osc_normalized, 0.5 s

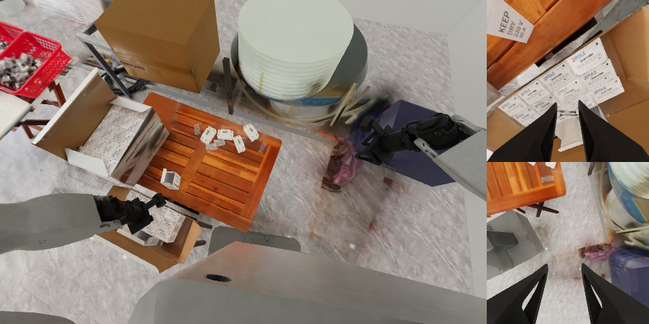R 481 -280 273, 16 31 -94, 88 -47 0, 55. L 162 431 119, 4 -3 -100, -73 -68 -1, 33. Base. Head 9 69. Camera 150 70 873, 35 6 -93, 16 -99 0

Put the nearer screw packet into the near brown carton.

[0.000, 0.000, 0.000, 0.000, 0.000, 0.000, -0.24, -0.007, -0.008, -0.173, -0.003, -0.004, 0.000, 0.36, 0.000, 0.000, 0.000, 0.000, 0.000]
